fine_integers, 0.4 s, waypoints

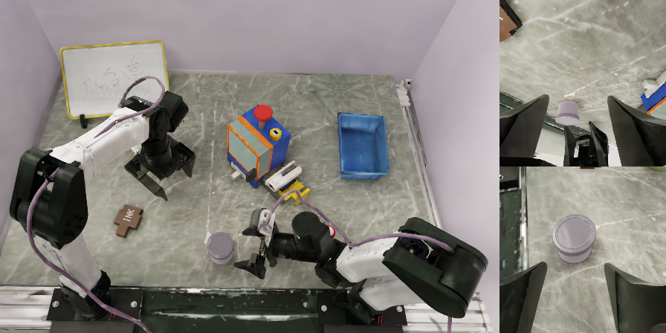R 130 -27 60, 19 94 -29, 98 -21 -1, 77. L 276 147 104, 4 3 -100, 78 -62 1, 80. Camera -175 -14 938, 52 -3 -86, 1 -100 4
13004,-2651,5986,-16003,-12916,-11747,7700,27581,14654,10426,-28184,-13667,-758,7958

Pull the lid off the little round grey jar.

13043,-2602,6080,-15952,-12902,-11807,7756,15039,4328,10065,-28575,-13087,58,7964
